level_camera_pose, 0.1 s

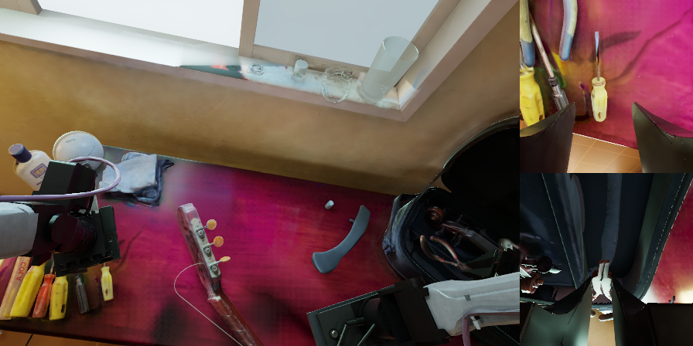R 536 567 117, 1 100 6, -62 5 -78, 17. L -226 625 128, -4 98 18, 94 -2 33, 56. Camera 686, 13 87 48, 99 -15 0
R634642279501600506438505422017 L443656282496598518594498533056

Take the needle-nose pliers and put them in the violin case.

R633647279497600504438501421000 L442660281495599514594500534038
